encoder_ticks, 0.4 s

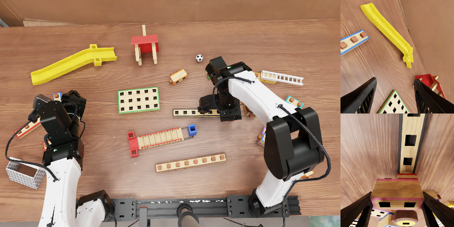R joints 19 110 79 -67 13 -70, 320 -182 69, -1 -25 -97, 100 2 -2, 63. L joints 16 62 30 1 0 -53, 334 345 168, 83 23 -51, 55 -46 70, 54. Camera 27 32 872, 34 0 -94, -2 -100 -1
2267,3294,2942,1285,2196,1250,63,2229,2751,2393,2059,2047,1444,54

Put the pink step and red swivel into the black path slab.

2269,3293,2929,1299,2196,1252,23,2229,2751,2393,2059,2047,1444,54
